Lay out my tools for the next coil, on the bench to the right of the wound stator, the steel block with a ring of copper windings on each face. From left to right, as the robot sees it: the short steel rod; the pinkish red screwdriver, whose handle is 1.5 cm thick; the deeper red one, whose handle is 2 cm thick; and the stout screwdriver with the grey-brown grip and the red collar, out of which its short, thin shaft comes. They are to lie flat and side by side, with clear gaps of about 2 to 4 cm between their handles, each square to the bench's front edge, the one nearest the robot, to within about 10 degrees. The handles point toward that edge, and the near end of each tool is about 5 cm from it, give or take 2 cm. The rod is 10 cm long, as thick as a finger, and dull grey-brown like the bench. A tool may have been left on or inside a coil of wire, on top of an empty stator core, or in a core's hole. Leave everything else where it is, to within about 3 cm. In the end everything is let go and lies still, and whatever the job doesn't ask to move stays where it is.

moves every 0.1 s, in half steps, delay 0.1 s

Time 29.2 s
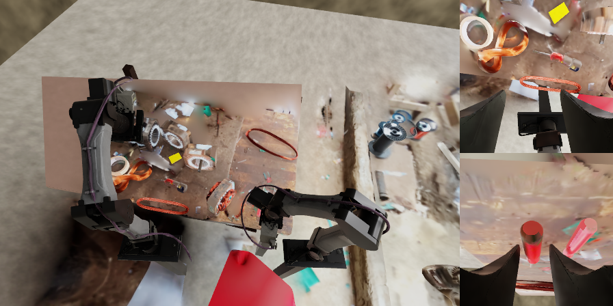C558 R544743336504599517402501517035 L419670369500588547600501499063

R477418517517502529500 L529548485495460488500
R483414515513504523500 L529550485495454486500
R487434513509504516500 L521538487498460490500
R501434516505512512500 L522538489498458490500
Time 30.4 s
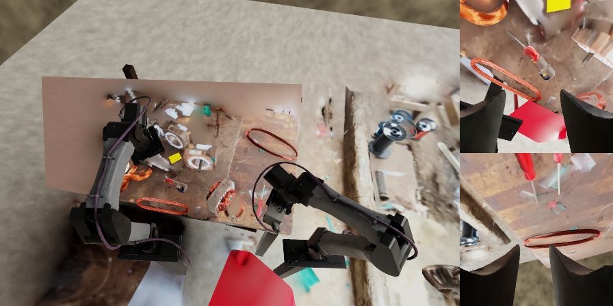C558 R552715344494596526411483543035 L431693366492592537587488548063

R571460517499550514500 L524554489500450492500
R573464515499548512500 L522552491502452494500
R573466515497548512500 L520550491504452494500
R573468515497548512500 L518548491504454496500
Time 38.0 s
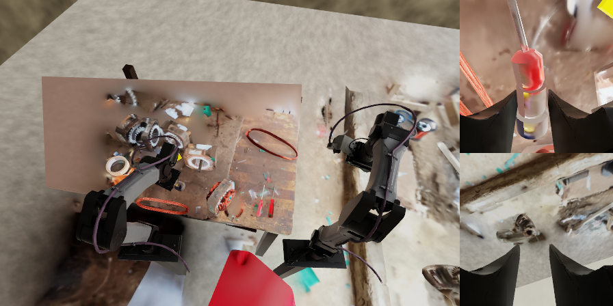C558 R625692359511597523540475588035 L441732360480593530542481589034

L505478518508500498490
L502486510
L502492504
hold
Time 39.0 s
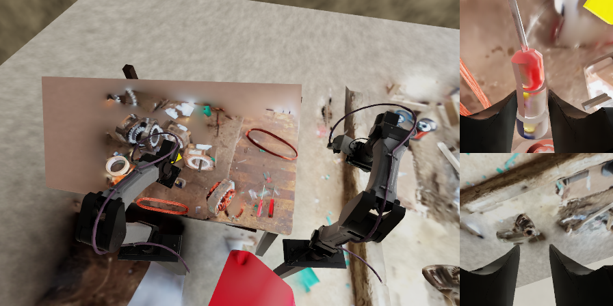C558 R625692359511597523540475588035 L442728361481593532544479587034

L570456495494522496490
L594448492492526494490
L606446489490530494490
L604456487492528492490
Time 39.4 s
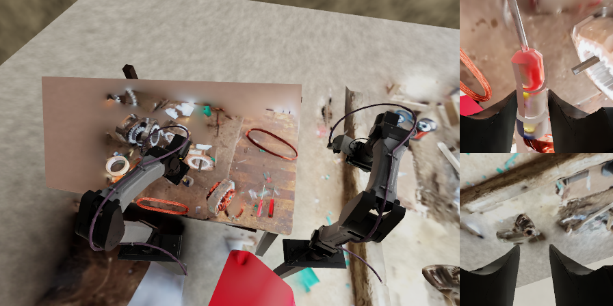C558 R625692359511597523540475588035 L454718360486594532557481580034

L594466488492524492490
L583474484490520494490
L558490489492512496490
L560494489492512496490
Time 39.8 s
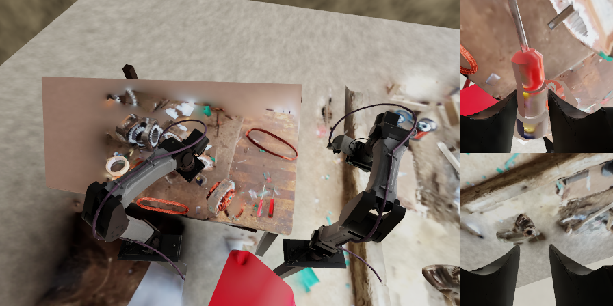C558 R625692359511597523540475588035 L470709358494594533569481569034

L567496485492516496490
L585490482492522496490
L559498485492514496490
L561504483492514498490
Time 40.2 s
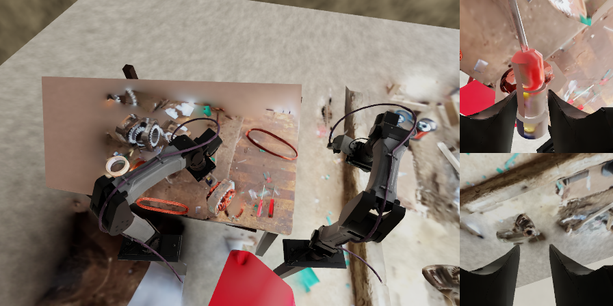C558 R625692359511597523540475588035 L480706356498595532576480562034

L567508481492516498490
L587506478492522498490
L559510483492514498490
L561514483492516498490
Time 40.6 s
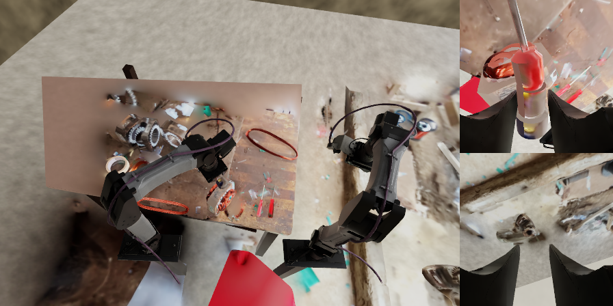C558 R625692359511597523540475588035 L491705354502595531582480554034

L567516481492518500490
L587518476494524500490
L561522479492518502490
L559524479494520502490
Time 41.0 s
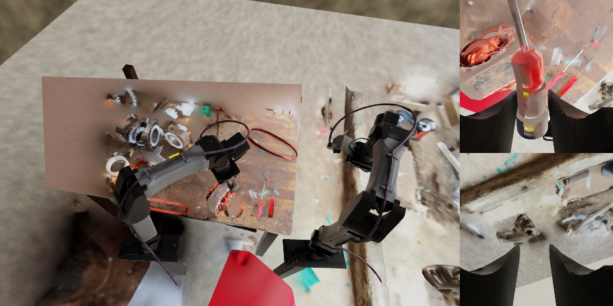C558 R625692359511597523540475588035 L502705352507595531586479546034

L567524481494522500490
L585528476496528500490
L561528481494520500490
L561530483496522500490
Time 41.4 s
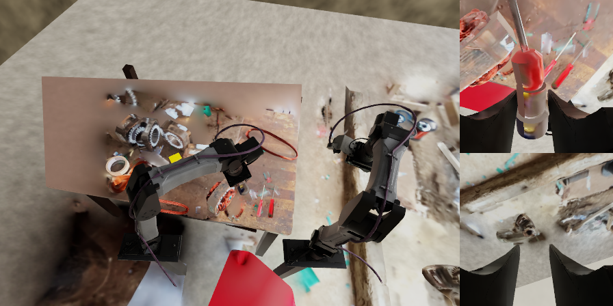C558 R625692359511597523540475588035 L513706349510595530591479536034

L569530483496524500490
L589534478498530500490
L563534481496522502490
L561538481496522502490
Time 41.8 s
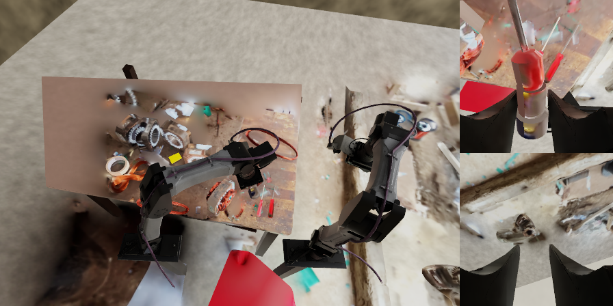C558 R625692359511597523540475588035 L524708346514595529595478524034

L567536483498524500490
L585542478500530500490
L561540479498522502490
L559546481498522502490
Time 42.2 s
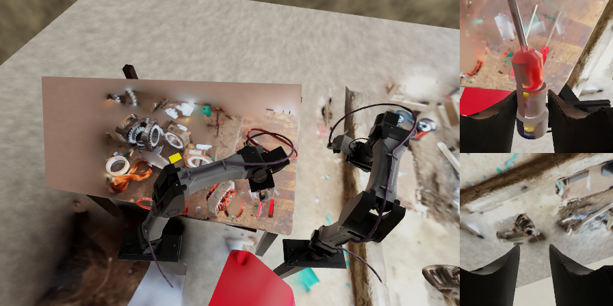C558 R625692359511597523540475588035 L535711344518594529597477513034

L565546483498524502490
L581550480500528500490
L557548479498524502490
L553556478498522502490
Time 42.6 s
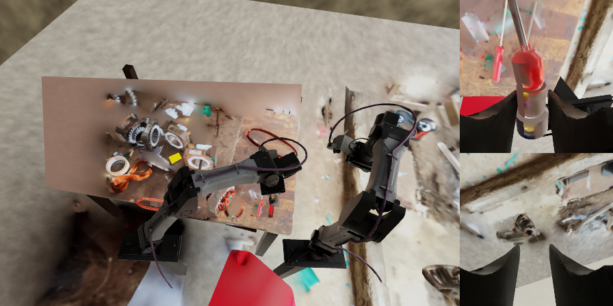C558 R625692359511597523540475588035 L545715342522593528597476501034

L559558481500524502490
L573568481502526500490
L561588477500524504490
L541592480498520504490
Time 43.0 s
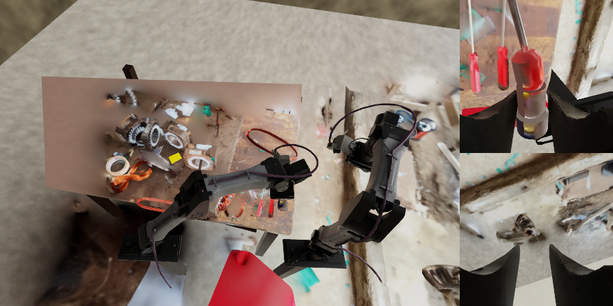C558 R625692359511597523540475588035 L555720340527592528596475490034

L527584487498514504490
L518574489498512504490
L505566488496508508490
L495574486495506512490
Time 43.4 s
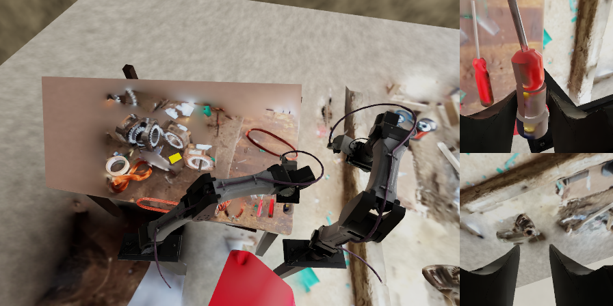C558 R625692359511597523540475588035 L562727339531591529595473483034

L491576488493506512490
L492574490494504510490
L490572490494504510490
L485572489492502510490
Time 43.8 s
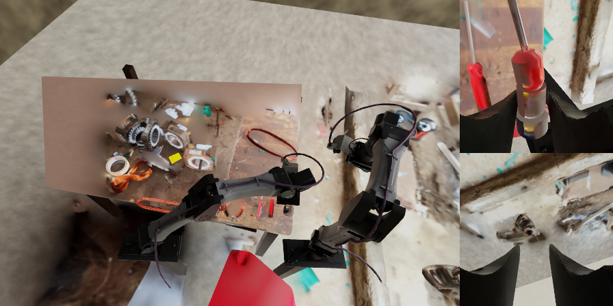C558 R625692359511597523540475588035 L562730339531591528595473482034

L485572489492502510490
L485572489492502510490
L487566489492502510490
L487562489492502510490
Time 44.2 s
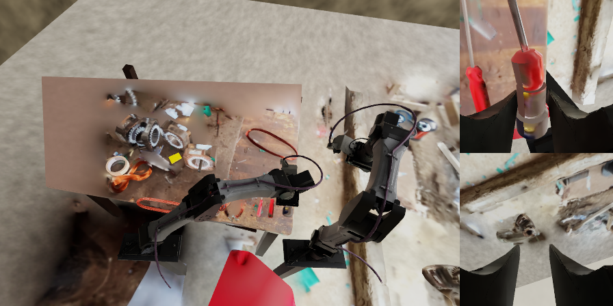C558 R625692359511597523540475588035 L562733339531591528595473482034

L487558489494502510490
L487554489494502508490
L487552489494502508490
L485552489492502510490
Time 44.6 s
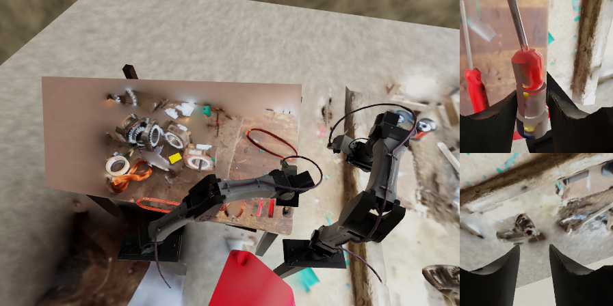C558 R625692359511597523540475588035 L562735339531591528595474482034

L490540490494502508490
L492528492496502506490
L496512494
hold
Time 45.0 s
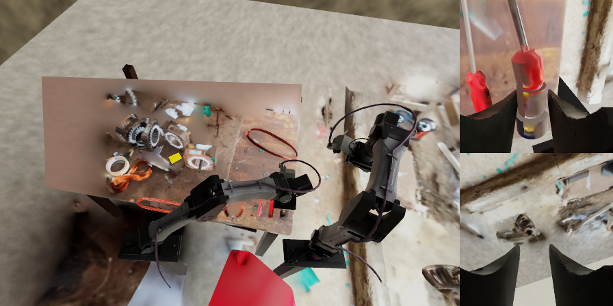C558 R625692359511597523540475588035 L561741337527593526596477482034

hold
hold
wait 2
L500498502500500498514
hold
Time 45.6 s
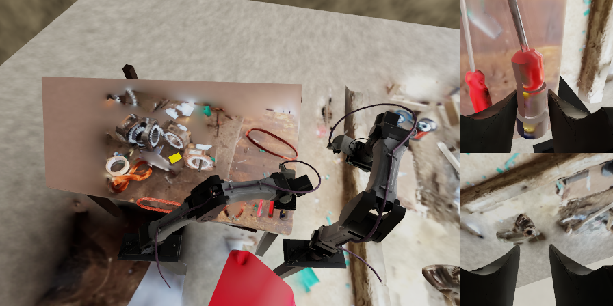C558 R625692359511597523540475588035 L561741337527593525596477482034

hold
L496500500500500500491
L498500500500500500491
L498498502500500500494
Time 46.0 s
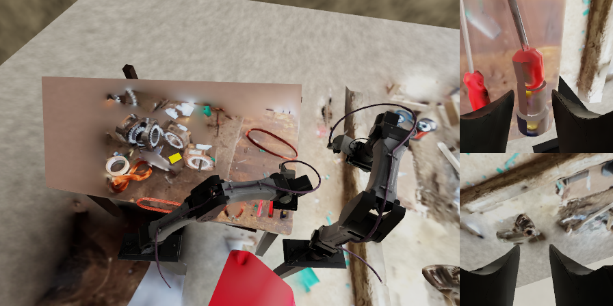C558 R625692359511597523540475588035 L561741337527593525596477482041

L500494502
L500494502
L500494502
L500494502500500500511
L500494502500500500511
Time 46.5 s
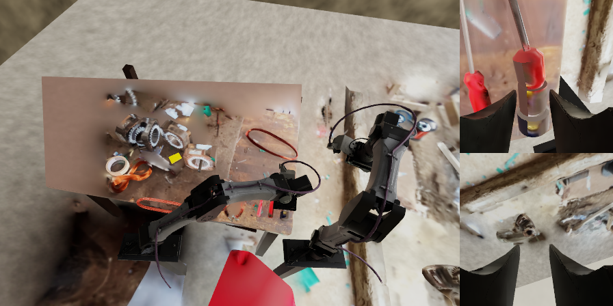C558 R625692359511597523540475588035 L561742337527593525596477481040

L500494502500500500507
L500494502
L502494502
L504494502
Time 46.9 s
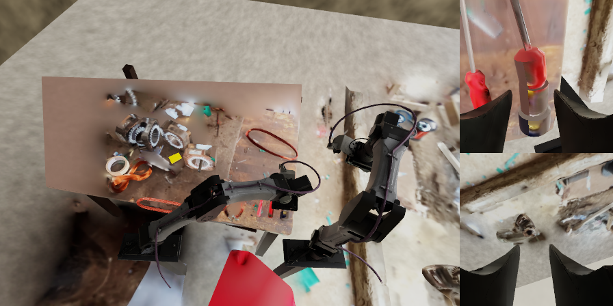C558 R625692359511597523540475588035 L560742337527593525596478481049

L506476504502500494500
L508458504502500492500
L510420504503500486500
L512382503507500478500
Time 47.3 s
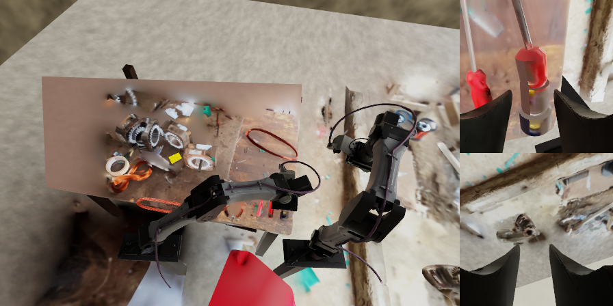C558 R625692359511597523540475588035 L560741337526593525596478481049

L504352510509498478481
L489342513509498484481
L465376520512496491489
L449410526514496495500
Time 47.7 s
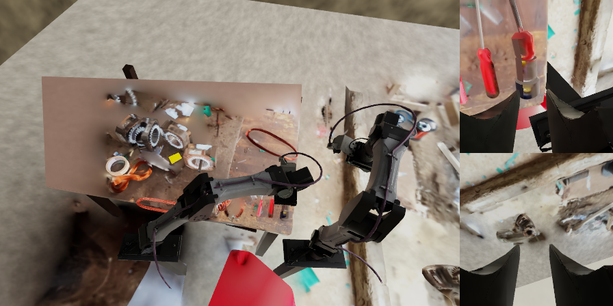C558 R625692359511597523540475588035 L559723336532591526594473480030

L427436533516494501500
L439466533512492505500
L434478535512492507500
L421488534514492509500
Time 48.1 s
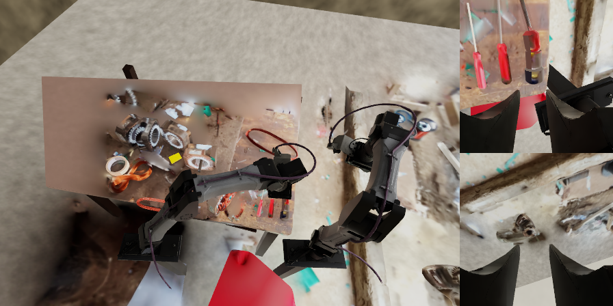C558 R625692359511597523540475588035 L550712339533589531594472480030

L408484538516492509500
L432476537516492503500
L430476537516492503500
L422486536516492505500
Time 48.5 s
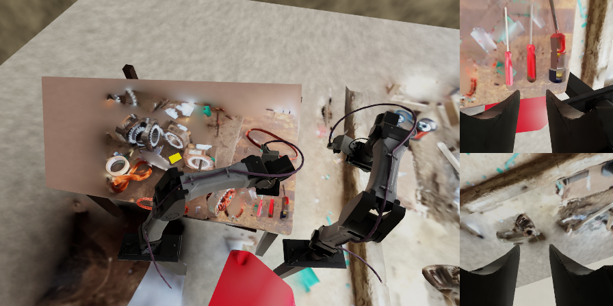C558 R625692359511597523540475588035 L540710341529589536595477481030

L408492538516492509500
L430490535516492507500
L428488535516492505500
L422494536516492507500
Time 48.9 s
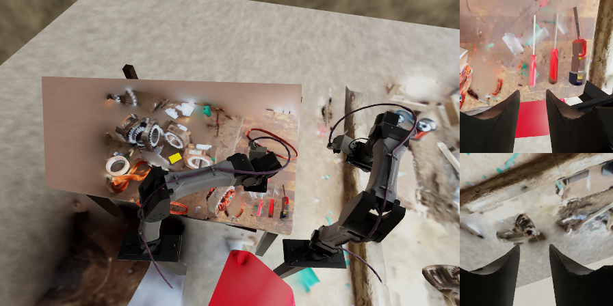C558 R625692359511597523540475588035 L528709345525588541596480482030

L404494538518492509500
L427492533516494507500
L425494531516494507500
L419500534516494507500
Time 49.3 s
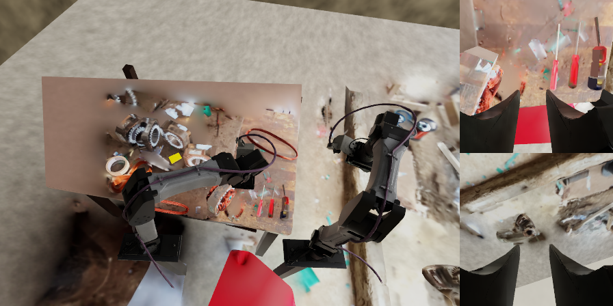C558 R625692359511597523540475588035 L517707348523586546597483483030

L404504536517492511500
L423500532514492509500
L425502531516494509500
L419508534516494509500
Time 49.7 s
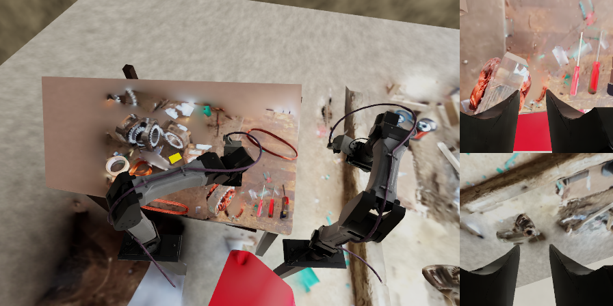C558 R625692359511597523540475588035 L506707352519583552598487485030

L403512534517492511500
L423506530514494509500
L425512527515494511500
L421520532515494511500
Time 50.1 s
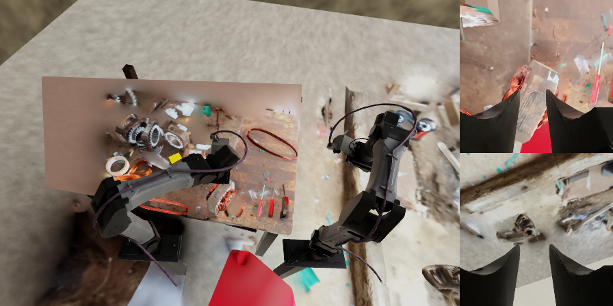C558 R625692359511597523540475588035 L494707356516580557599490487030

L405528534515492513500
L423520528513494511500
L427526527513496513500
L427536533513496513500
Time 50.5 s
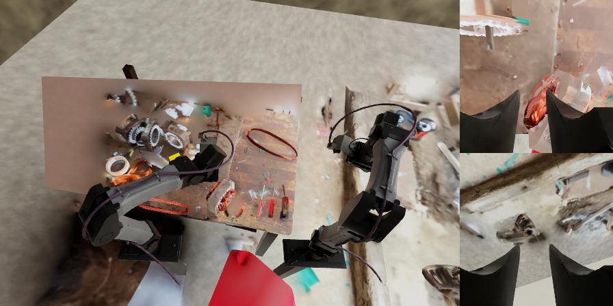C558 R625692359511597523540475588035 L484710361513577563599493489030

L419546534511494516500
L433540525509496514500
L451538522507498512500
L465538522504500508500
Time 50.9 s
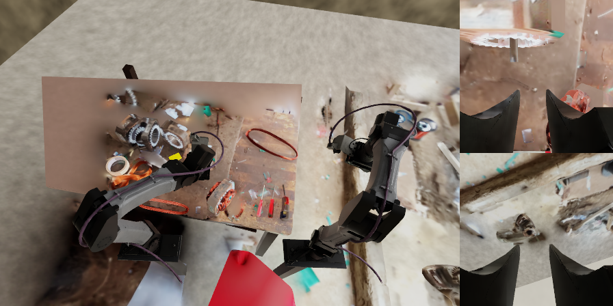C558 R625692359511597522540475588035 L475715366509574567600497491030

L469542519502498508500
L475542513498500508500
L478544509496500508500
L482542507496500506500
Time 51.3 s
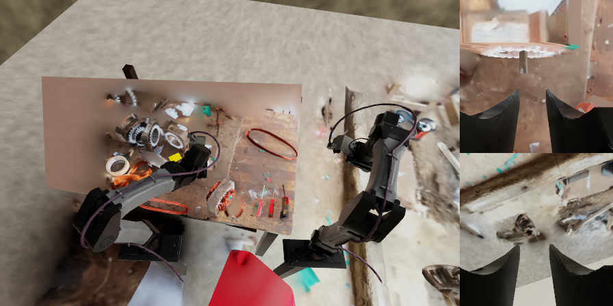C558 R625692359511597522540475588035 L472718370508571570600498491030

L482540505496500506500
L482538503496498506500
L482538503494498504500
L482538503494498504500
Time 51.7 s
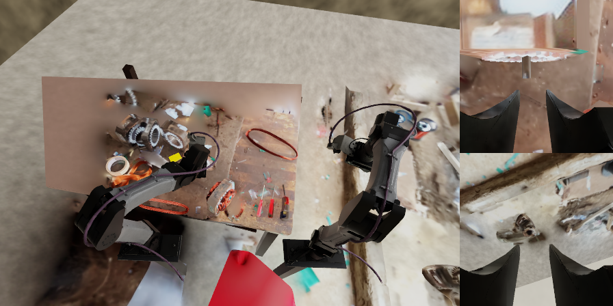C558 R625692359511597522540475588035 L471720372507570571600499491030

L486532501496498504500
L488528497496498504500
L490526494496498504500
L490524496496498504500
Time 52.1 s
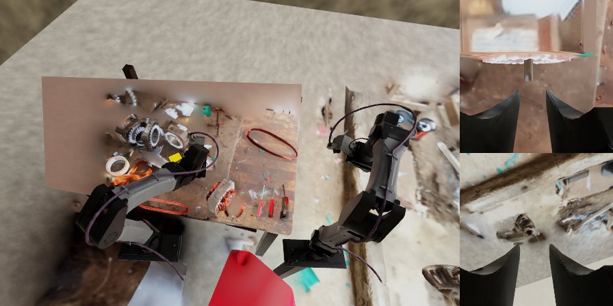C558 R625692359511597522540475588035 L470722372507571570600500491030

L490524496496498504500
L490524494496498504500
L490520494
L492510498
L494504502
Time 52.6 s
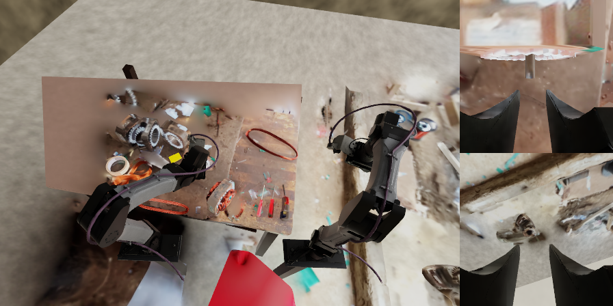C558 R625692359511597522540475588035 L469725372506572569600501491030

L496500502
hold
hold
L499514512
L497526520500502500500
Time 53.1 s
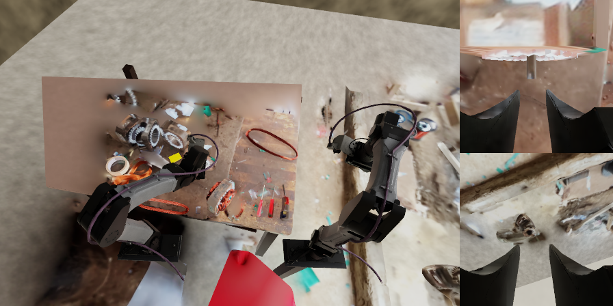C558 R625692359511597522540475588035 L469725372505572570600501492030

L497526514
L498526510496504502500
L507522512498506500500
L507524514
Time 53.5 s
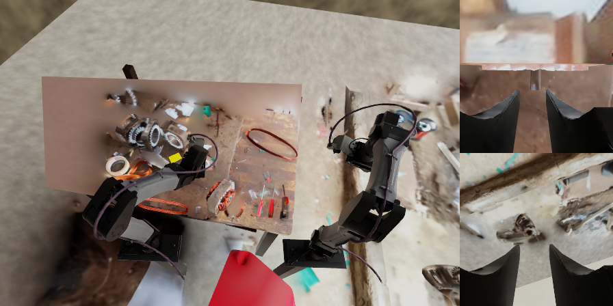C558 R625692359511597522540475588035 L468729376504571570600502492030

L506520508496506498500
L506516506
L508514506
L508516506
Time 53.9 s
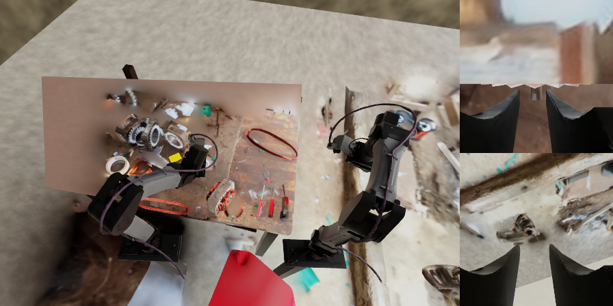C558 R625692359511597522540475588035 L468732378504572570600502492030

L506512504
L506512502
L508510504
L508508500
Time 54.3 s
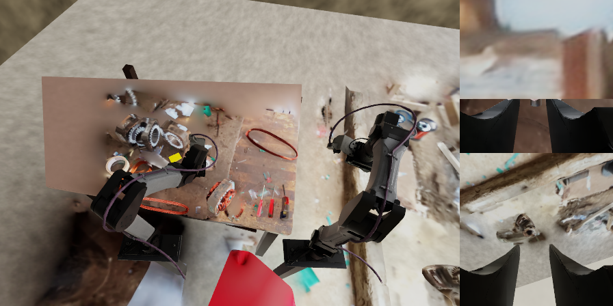C558 R625692359511597522540475588035 L468734379505572570600502491030

L506506498
L506502498
L506500498
L506502498
L506500498
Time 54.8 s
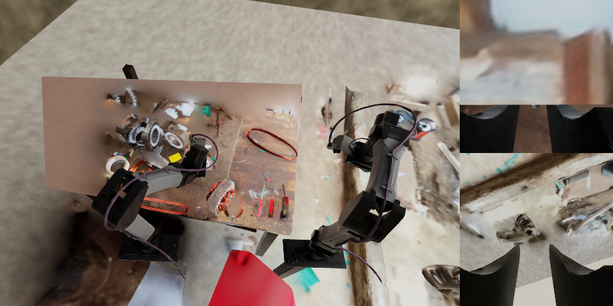C558 R625692359511597522540475588035 L468735379505572569600502491030

L506500498
L504500500
hold
hold
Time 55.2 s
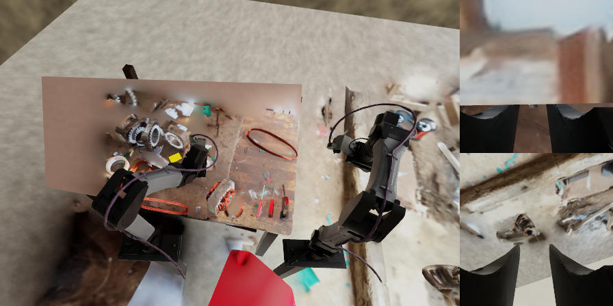C558 R625692359511597522540475588035 L469735379506572569599501490030

hold
L500500500502500500470
L500500500502500502470
L500500500500500502487
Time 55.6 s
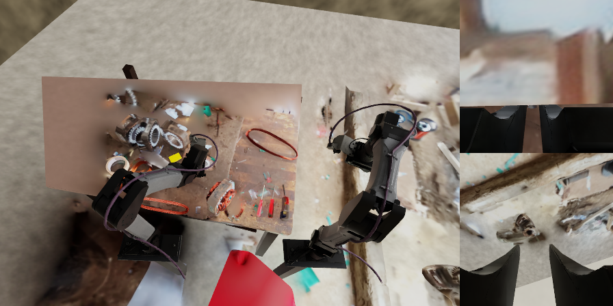C558 R625692359511597522540475588035 L469735379507572569599501490013

L500500500500498502488
L500500500500498502488
L500486500
L500472500
L497468478
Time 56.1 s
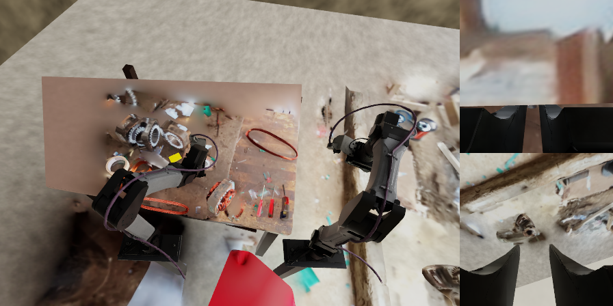C558 R625692359511597522540475588035 L469735379506573568599501490013

L498466460
L502466446508498496490
L503468444508498494490
L500470450508496494490
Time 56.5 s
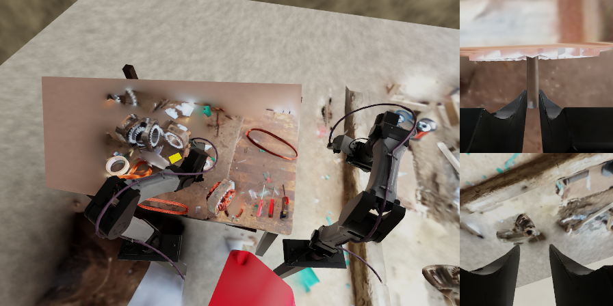C558 R625692359511597522540475588035 L467733371505575566599504488013

L501474468508494494490
L501476474510494494490
L503478478508494496490
L501478478508494496490
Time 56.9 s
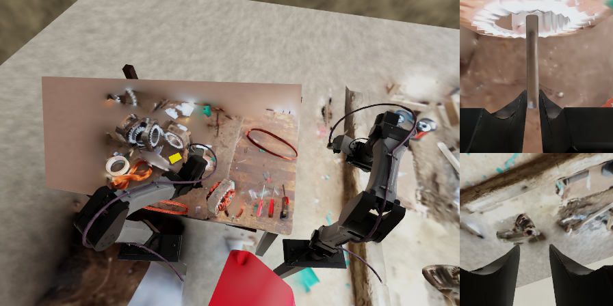C558 R625692359511597522540475588035 L467732364506574567599503488013

L501478484508494494490
L501480484508496494490
L501482484506496496490
L501482484506496496490
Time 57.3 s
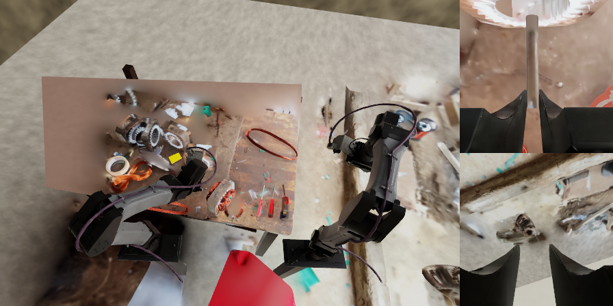C558 R625692359511597522540475588035 L466731361506574567599503489013

L501482488506496496490
L504482494508496496490
L504484498508496496490
L502484500506496496490
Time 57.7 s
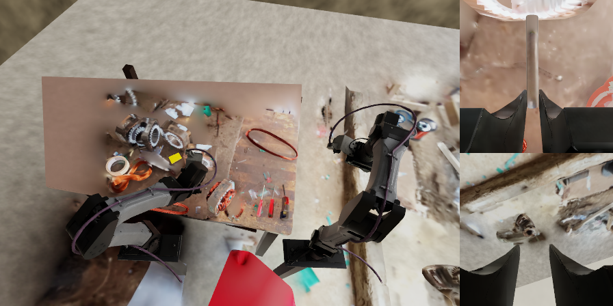C558 R625692359511597522540475588035 L466731358505574567599503489013

L502484502506496496490
L502482502506496496490
L504482504508496496490
L504484504506498496490
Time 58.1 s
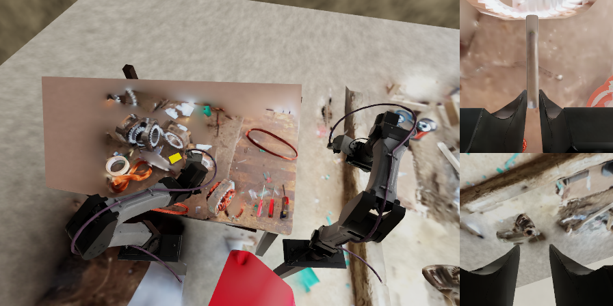C558 R625692359511597522540475588035 L466730358505574567599503489013

L502490504
L502494502
L502496502
hold
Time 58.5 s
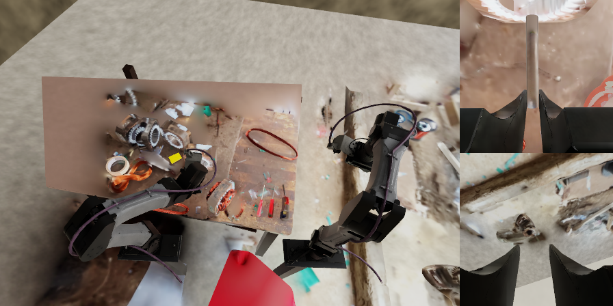C558 R625692359511597522540475588035 L466729358505572569600502490013

hold
L499490486
L497482472498500498490
L500458452496500496490
L507440442496500492490
L540412454501500488490
